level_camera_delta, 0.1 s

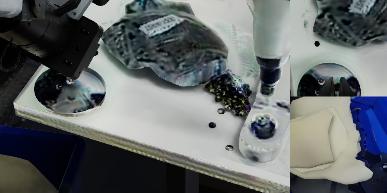R 373 432 160, 32 88 34, 74 0 -68, 98. L -94 684 751, 32 80 51, 81 5 -59, 8. Camera 751, -2 71 70, 100 3 0

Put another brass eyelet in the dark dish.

R500500500 L478517495492503502495
